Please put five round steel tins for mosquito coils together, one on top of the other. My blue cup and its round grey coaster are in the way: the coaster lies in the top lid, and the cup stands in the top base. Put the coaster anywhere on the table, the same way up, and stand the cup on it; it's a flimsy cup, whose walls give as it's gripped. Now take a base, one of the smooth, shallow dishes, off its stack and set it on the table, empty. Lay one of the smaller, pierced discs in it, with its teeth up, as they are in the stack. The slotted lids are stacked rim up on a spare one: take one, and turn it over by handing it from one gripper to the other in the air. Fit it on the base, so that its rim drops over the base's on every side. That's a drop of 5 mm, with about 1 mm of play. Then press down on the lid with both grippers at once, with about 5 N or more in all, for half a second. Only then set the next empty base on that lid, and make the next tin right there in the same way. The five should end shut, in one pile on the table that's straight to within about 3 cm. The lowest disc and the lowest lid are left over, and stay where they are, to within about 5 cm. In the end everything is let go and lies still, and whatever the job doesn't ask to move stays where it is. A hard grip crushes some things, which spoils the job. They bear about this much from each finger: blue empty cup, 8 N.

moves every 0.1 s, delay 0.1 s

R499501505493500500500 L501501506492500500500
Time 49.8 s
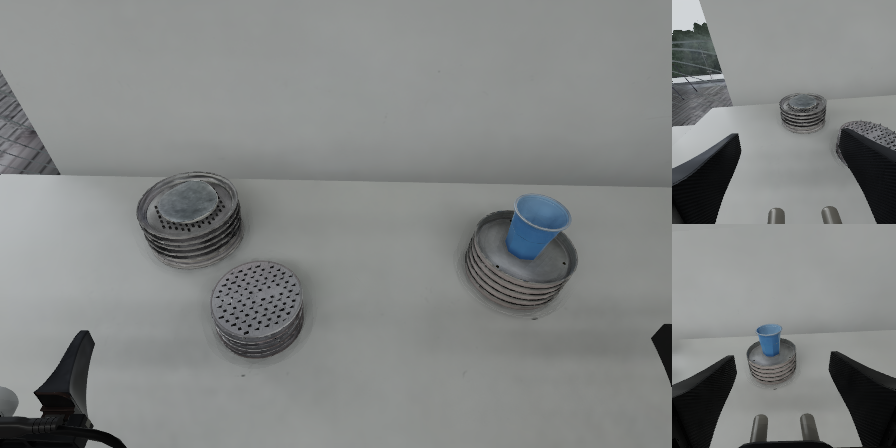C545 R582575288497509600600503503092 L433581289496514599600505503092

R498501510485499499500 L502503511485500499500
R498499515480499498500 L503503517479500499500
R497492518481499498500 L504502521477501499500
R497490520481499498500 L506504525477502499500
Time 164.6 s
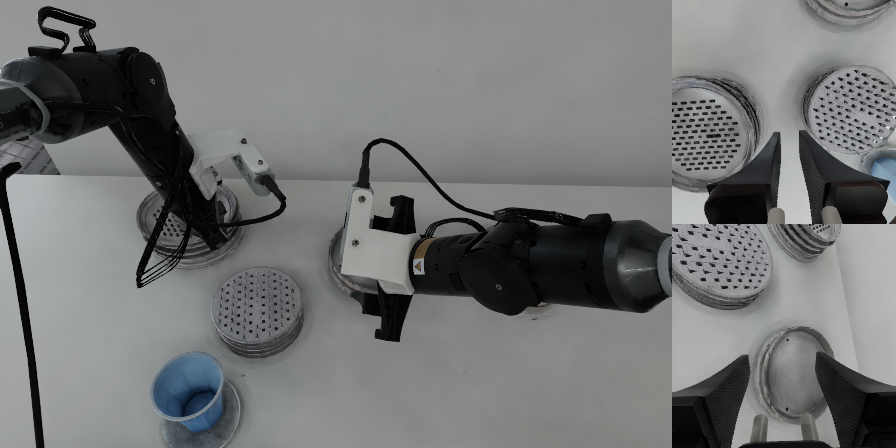C545 R508603326454570554507442581065 L460599337517598512553501415016

R478487489522483500500
R478487489521484501500
R478487489521485502500
R478486489521485502500
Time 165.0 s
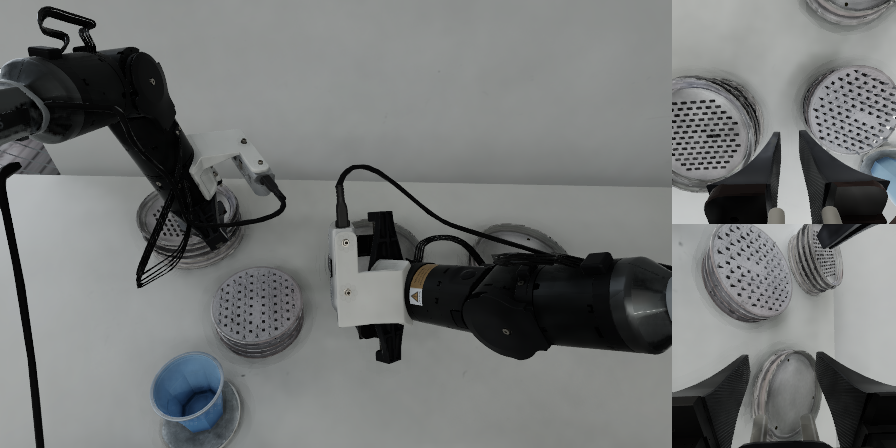C545 R502602320444560557487426566065 L460599337517598512553501415016

R478486488522485502500
R477486487522485502500
R478486488522486502500
R480487490520488503500
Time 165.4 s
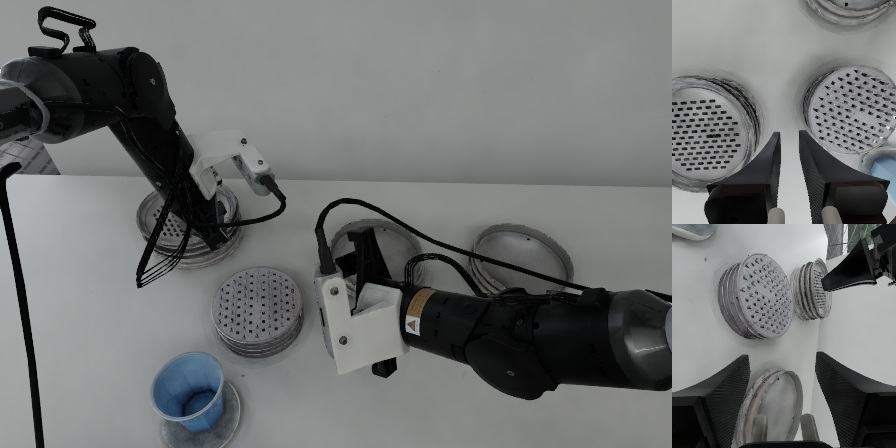C545 R497599315436551557477416549065 L460599337517598512553501415016

R483490492517491503500
R487493497511494503500
R489493498510496503500
R490493499509496504500
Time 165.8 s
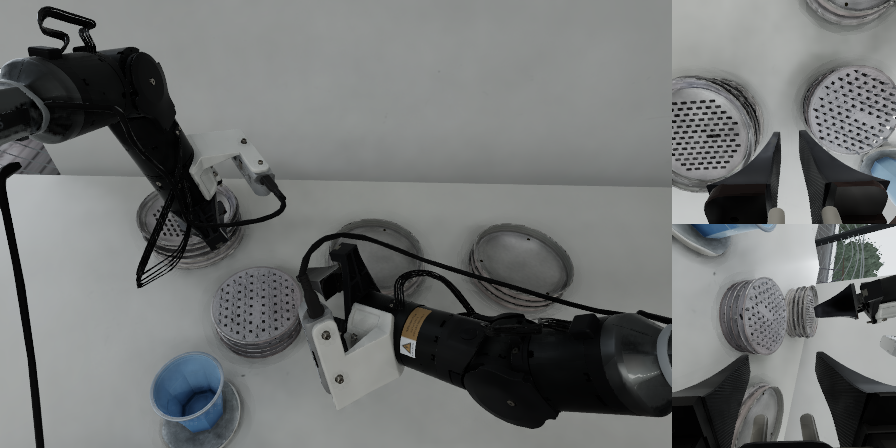C545 R494598312431545557472411535065 L460599337517598512553501415016

R489493498510496504500
R489493497510496504500
R489492497510496504500
R490492498509496504500
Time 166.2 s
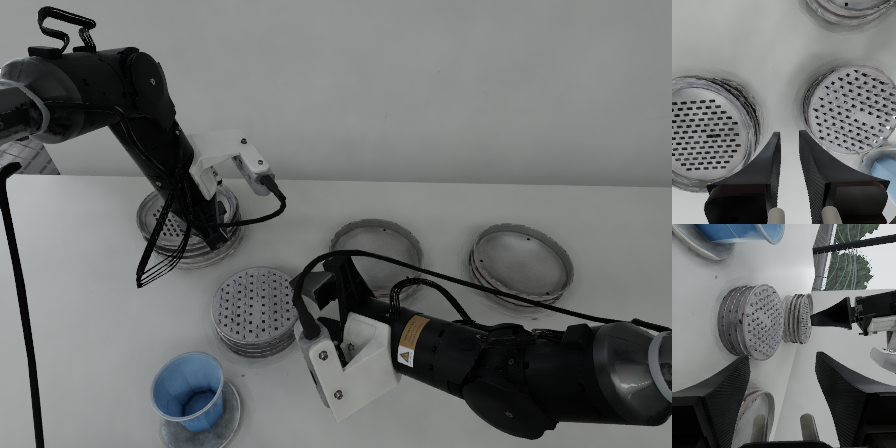C545 R492598310428540556469409526065 L460599337517598512553501415016

R492493501506498505500
R494494503504499505500
R495494503503500505500
R495494503502500504500
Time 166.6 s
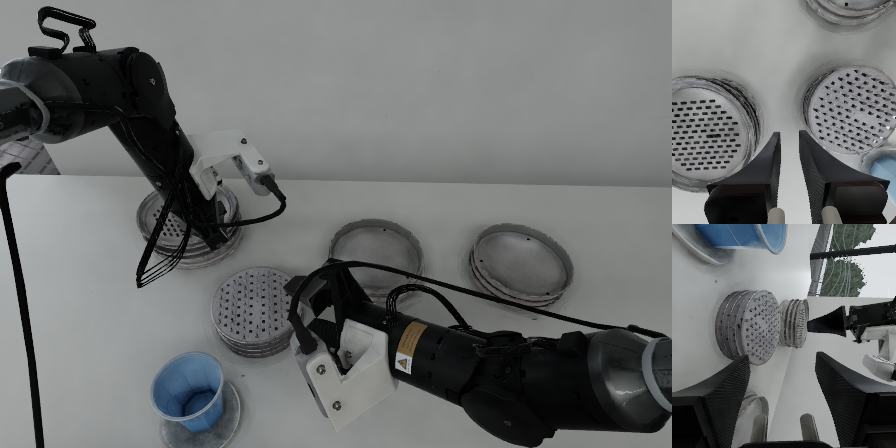C545 R491597309426538556469408523065 L460599337517598512553501416016

R495494503502500504500
R495495503502500504500
R496495503502500503500
R497495502
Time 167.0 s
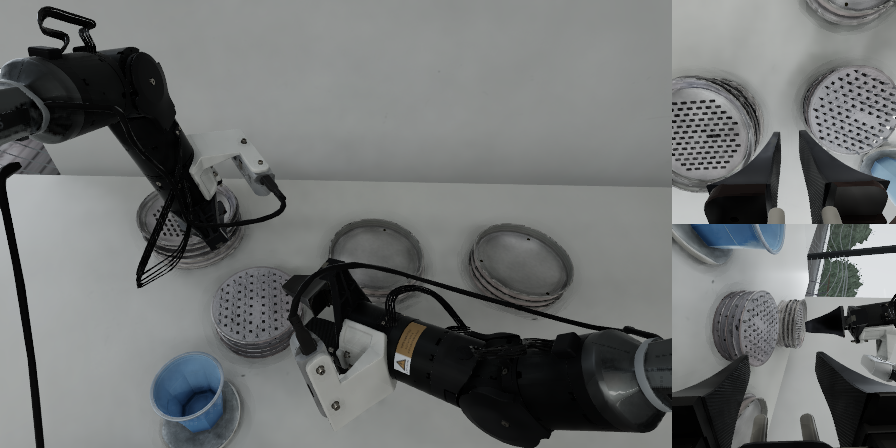C545 R490597310426536556471407521065 L460599337517598512553501416016

R498496501
R499497501
R499498501
hold
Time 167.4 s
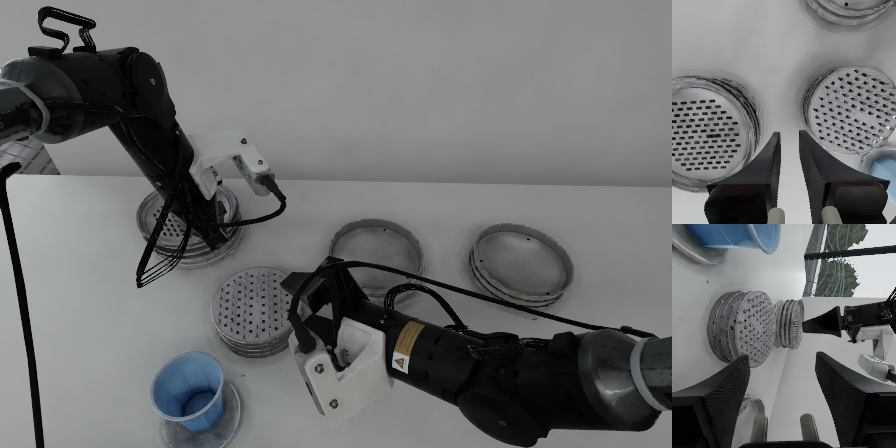C545 R490597310425535557472406521065 L460599337517598512553501416016

hold
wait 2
R495510502 L500515499
R490521504 L500530498
R489524505 L500535498
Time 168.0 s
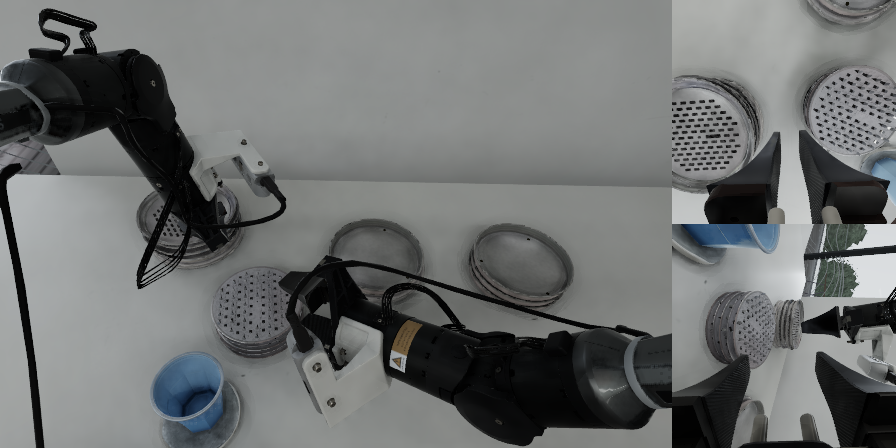C545 R488599311425535556472406521065 L460602337517598512554501416016

R494522503 L501532499
R498517502 L501525500
R500510501 L501515500
R500504501 L501508499
